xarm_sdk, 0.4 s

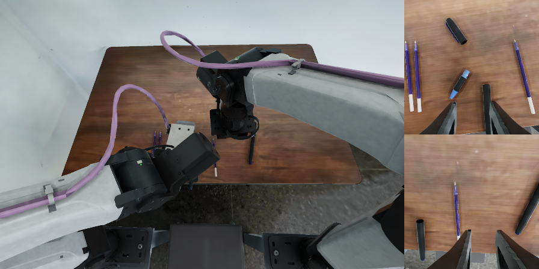R 281 -53 98, 8 -2 -100, 8 -100 2, 22. L 216 69 96, 56 -3 -83, -9 -100 -3, 29. Camera 53 1 555, 44 4 -90, 4 -100 -3
right.set_servo_cartesian([281.3, -53.1, 98.1, 178.7, -4.3, 4.8])
right.set_gripper_position(208)
left.set_servo_cartesian([215.7, 69.2, 96.5, -178.2, -34.4, -6.2])
left.set_gripper_position(279)

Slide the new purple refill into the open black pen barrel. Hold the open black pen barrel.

right.set_servo_cartesian([282.3, -27.3, 64.4, 179.5, -1.1, 4.3])
right.set_gripper_position(209)
left.set_servo_cartesian([217.6, 51.9, 66.3, -179.3, -38.5, -3.2])
left.set_gripper_position(275)
